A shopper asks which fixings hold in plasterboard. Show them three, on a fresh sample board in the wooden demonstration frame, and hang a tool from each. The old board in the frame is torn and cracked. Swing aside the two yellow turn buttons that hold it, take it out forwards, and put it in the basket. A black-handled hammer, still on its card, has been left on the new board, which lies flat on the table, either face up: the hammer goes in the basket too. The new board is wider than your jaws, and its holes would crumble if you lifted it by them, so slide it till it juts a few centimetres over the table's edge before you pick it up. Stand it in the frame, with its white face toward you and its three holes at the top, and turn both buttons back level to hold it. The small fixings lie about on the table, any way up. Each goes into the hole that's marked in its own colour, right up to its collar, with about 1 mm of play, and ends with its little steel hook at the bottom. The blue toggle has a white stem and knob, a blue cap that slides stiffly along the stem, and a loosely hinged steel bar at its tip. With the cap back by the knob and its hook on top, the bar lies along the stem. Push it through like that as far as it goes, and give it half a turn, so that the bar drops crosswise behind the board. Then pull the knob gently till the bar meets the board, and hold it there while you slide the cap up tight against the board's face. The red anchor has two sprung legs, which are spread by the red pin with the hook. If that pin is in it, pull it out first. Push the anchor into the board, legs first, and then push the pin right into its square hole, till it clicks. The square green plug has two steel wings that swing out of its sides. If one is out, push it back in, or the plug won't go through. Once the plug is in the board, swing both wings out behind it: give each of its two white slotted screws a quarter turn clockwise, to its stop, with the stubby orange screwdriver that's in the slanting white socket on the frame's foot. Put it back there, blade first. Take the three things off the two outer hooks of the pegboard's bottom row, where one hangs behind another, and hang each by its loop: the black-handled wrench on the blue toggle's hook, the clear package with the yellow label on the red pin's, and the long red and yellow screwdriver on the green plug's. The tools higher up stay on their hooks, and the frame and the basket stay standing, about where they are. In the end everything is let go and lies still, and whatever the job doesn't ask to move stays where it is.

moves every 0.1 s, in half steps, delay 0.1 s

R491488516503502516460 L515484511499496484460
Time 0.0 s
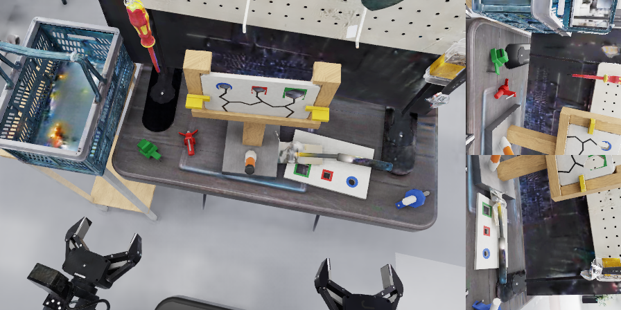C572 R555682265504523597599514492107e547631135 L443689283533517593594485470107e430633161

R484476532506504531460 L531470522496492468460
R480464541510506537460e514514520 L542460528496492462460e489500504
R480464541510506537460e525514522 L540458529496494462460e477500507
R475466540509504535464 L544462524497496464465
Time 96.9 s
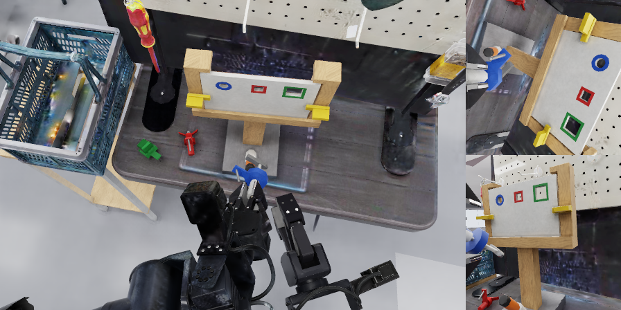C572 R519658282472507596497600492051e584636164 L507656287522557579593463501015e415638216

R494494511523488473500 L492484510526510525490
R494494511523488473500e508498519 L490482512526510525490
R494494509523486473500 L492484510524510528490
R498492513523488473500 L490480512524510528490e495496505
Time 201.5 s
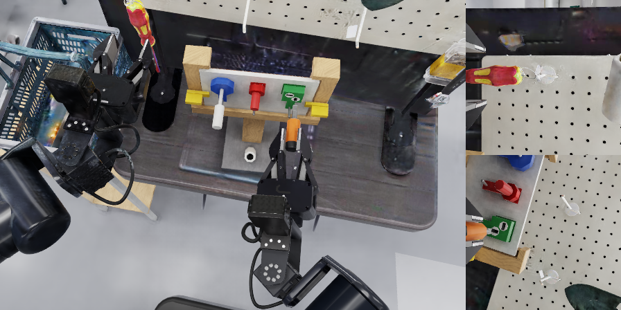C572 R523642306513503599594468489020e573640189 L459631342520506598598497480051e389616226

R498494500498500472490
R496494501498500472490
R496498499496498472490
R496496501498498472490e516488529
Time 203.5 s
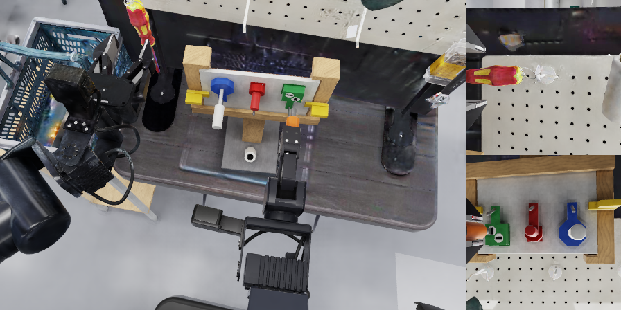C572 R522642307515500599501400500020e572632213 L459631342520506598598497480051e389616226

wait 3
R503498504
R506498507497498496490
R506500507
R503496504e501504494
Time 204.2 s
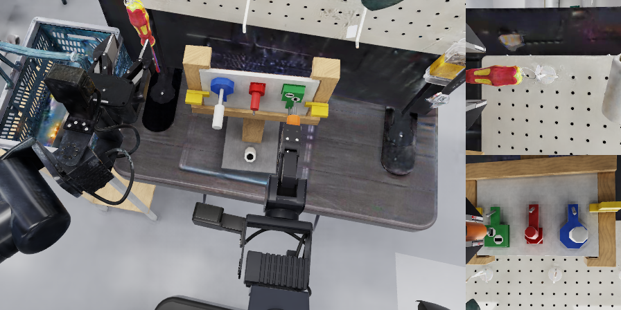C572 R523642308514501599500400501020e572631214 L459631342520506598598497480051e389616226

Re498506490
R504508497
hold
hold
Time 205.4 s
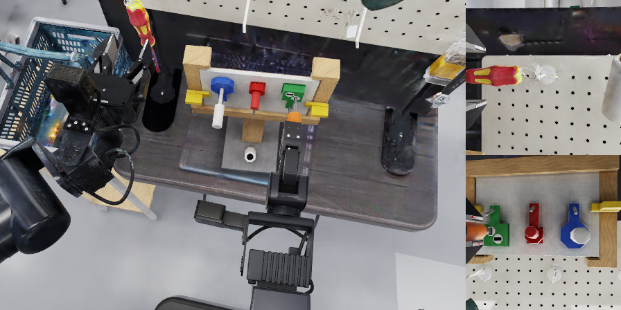C572 R523642309514501599500400501020e572633210 L459631342520506598598497480051e389616226

R499500504
R498500502e492506491
Re494506491
hold
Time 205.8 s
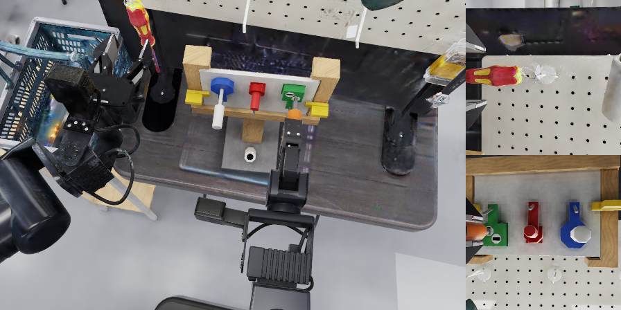C572 R523642310514501599500400501020e571634210 L459631342520506598598497480051e389616226

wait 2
R500500502
R501500504
R501500506
R500498508502500500490e488512482
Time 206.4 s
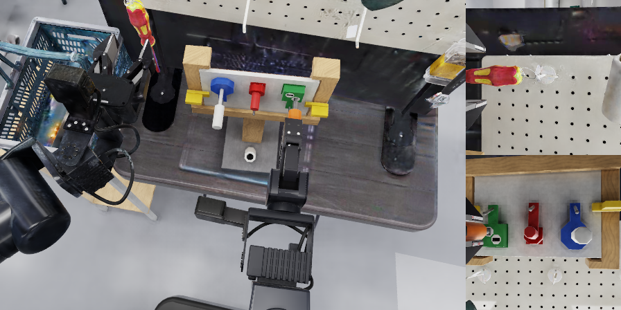C572 R523642310514501599500400501020e571634209 L459631342520506598598497480051e389616226

R499498504e488512482
R502504500
R502500500501500516490
R500498500504500532490
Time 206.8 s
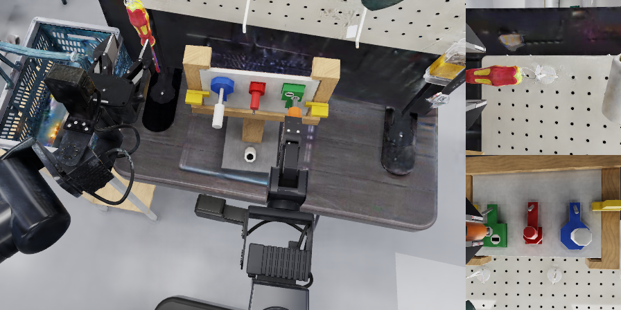C572 R523642311514500599502400500020e569636206 L459631342520506598598497480051e389616226

R502498498505502544490
R502498500504502548490
R502498500504500552490
R504498497507500556490
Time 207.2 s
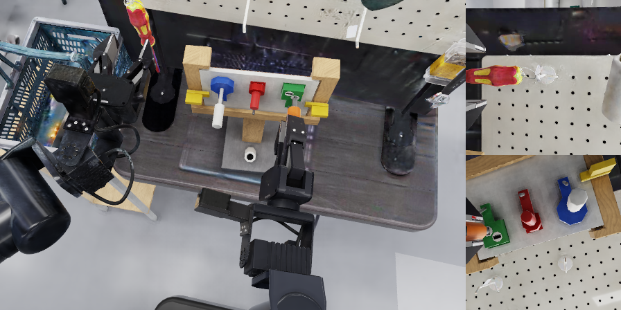C572 R523642311514501599532405496020e566640197 L459631342520506598598497480051e389616226

R504498497506500560490
R504498497507502564490e486510462
R504498499507502566490e492506469
R504496499507500564490
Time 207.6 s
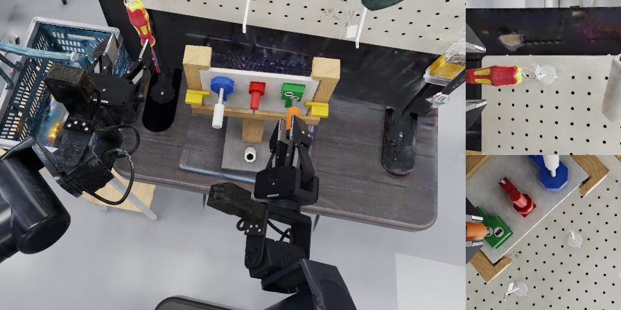C572 R523642311513502599571430492020e561643188 L459631342520506598598497480051e389616226

R506498499507500564490
R506498499507500564490
R506498499507502564490e505500487
R506500499507502564490e513500495
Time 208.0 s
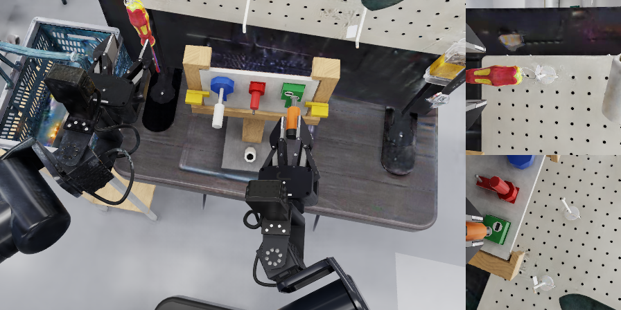C572 R523642311512503599595472490020e557644181 L459631342520506598598497480051e389616226

R504498501508500560490
R504500499508500562490
R504502499505500536490e501500496
R504502499502502508490e516498507
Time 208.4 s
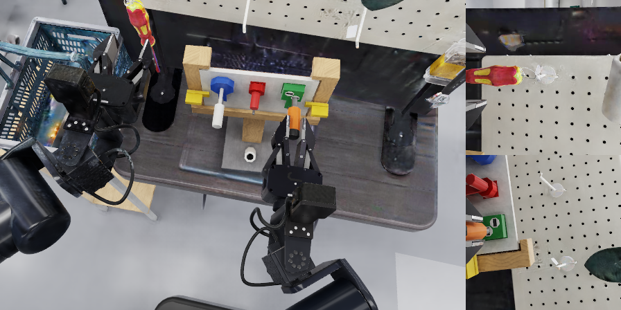C572 R524642311510502599598515490020e556644179 L459631342520506598598497480051e389616226

R500498502498500482490
R498498500496500468490
R497498495498500480490e548494523
R495498487e546494517
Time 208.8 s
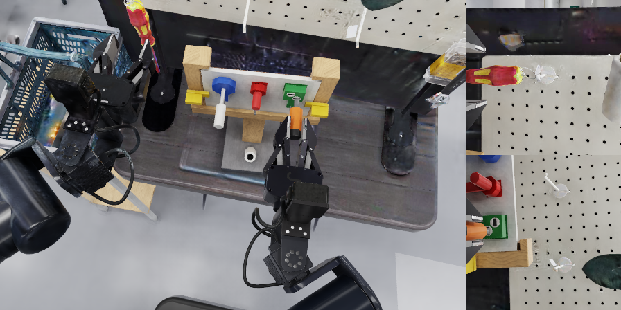C572 R525642311512503599599505488020e560643181 L459631342520506598598497480051e389616226

R494498489
R493498487
R495498485
R497500484e530494506
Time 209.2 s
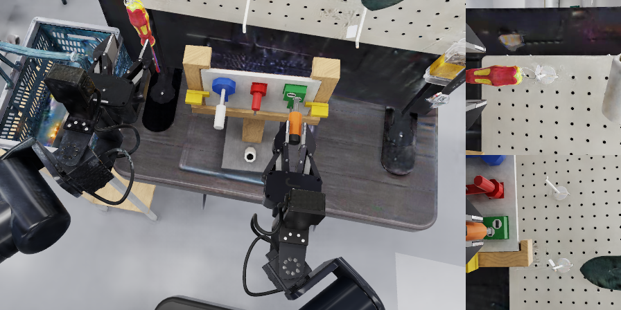C572 R524642308512502599599503488020e566643182 L459631342520506598598497480051e389616226

R498498492e529494511
R496494501
R496496499
hold
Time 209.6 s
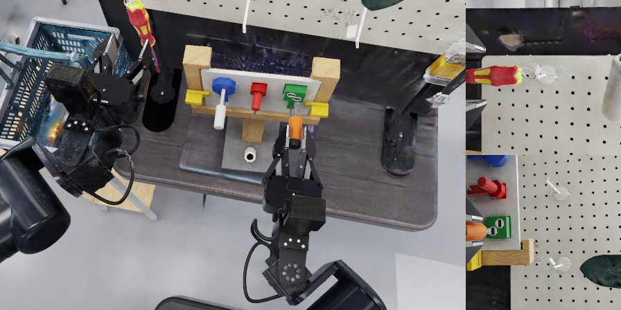C572 R524642307512502599599503488020e569642183 L459631342520506598598497480051e389616226

hold
R491508473494498501490
R484516450488498500490
R474538454474498501490
R470550471466498503490
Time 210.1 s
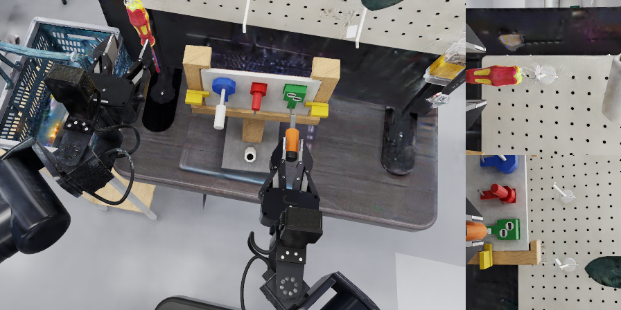C572 R522645301511510599599502489020e569642180 L459631342520506598598497480051e389616226

R468550482466500505490e489502518
R473552487466500505490e489500527
R473552497466498503490
R476558505466500503490
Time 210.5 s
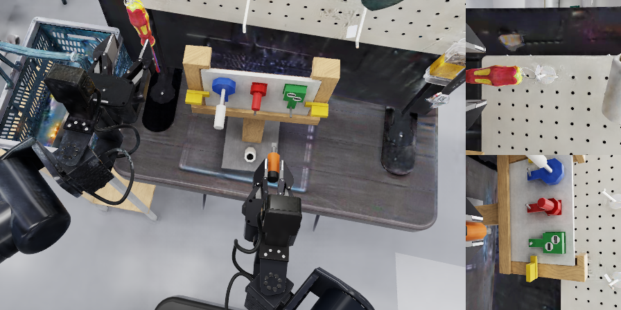C572 R516657297509536593599502489020e566643182 L459631342520506598598497480051e389616226

R483560516468500502490
R484564522468500502490e486492560
R492542520480502502490e505490554
R495538526484500499490
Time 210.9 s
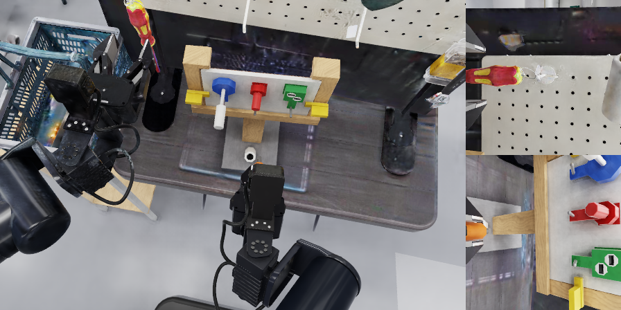C572 R511670298508557582599503489020e560643189 L459631342520506598598497480051e389616226

R488552523476498501490
R491548526478500500490e493484556
R498524519490500500490e513486544
R501518516491500498490
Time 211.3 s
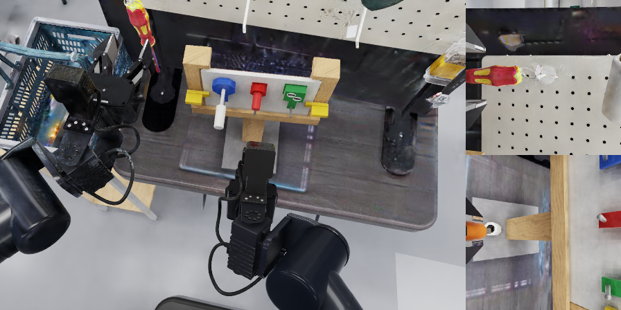C572 R509679303507569572599502489020e558640200 L459631342520506598598497480051e389616226

R497526513488500500490
R495522515490500502490e506484538
R497518513492500502490e516482538
R502516512495498497490
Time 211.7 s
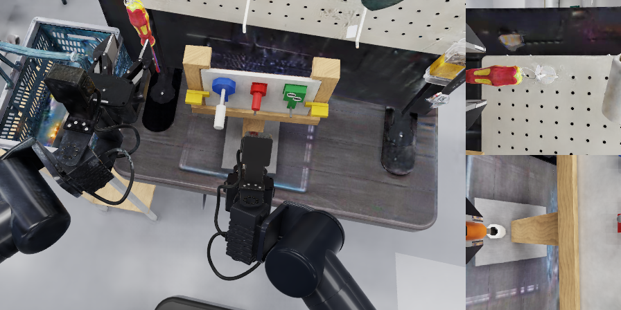C572 R508684305506574567599502489020e559638206 L459631342520506598598497480051e389616226

R500514508495498497490
R495512507494500499490
R493510507494500501490e510484529
R498512509494500501490e517482531
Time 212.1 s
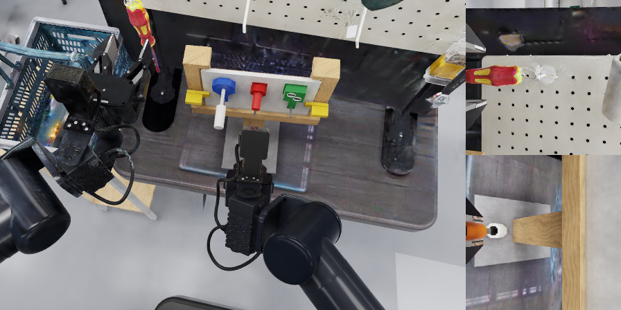C572 R508687306506577564599501489020e559636210 L459631342520506598598497480051e389616226

R506508509
hold
hold
hold
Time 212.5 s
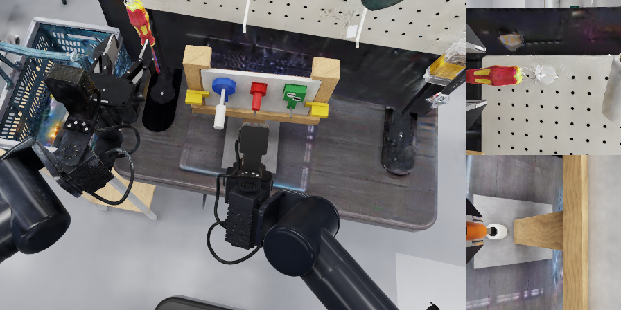C572 R508689307506578562599501489020e561634213 L459631342520506598598497480051e389616226

hold
R500506502
R501512506498502500490
R502514510
R499512515e508486521
R501514516e511484524
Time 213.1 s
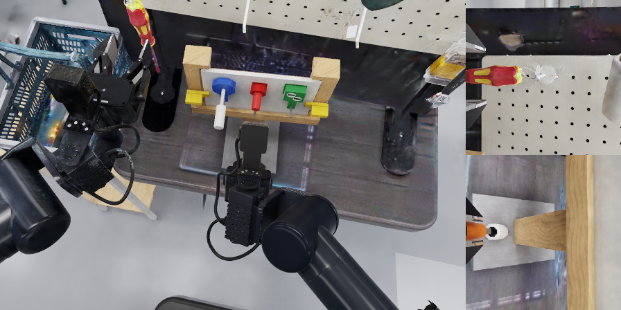C572 R508691308506579561599501488020e560633214 L459631342520506598598497480051e389616226

R507516517
R502514512
R500508508
R500506508
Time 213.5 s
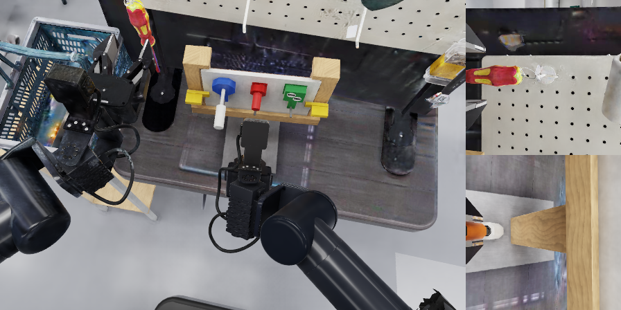C572 R508694311507579561599501488020e561631218 L459631342520506598598497480051e389616226

R500508510e506488517
R500510510e506486521
R502510510
R501504506
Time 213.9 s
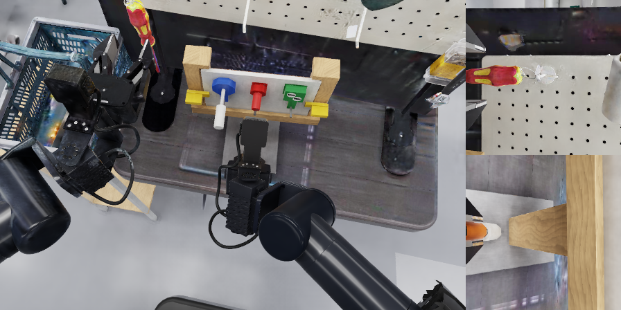C572 R508696312507579561599501488020e561629220 L459631342520506598598497480051e389616226

hold
hold
hold
R498500502502500500516
R498500502502500500516
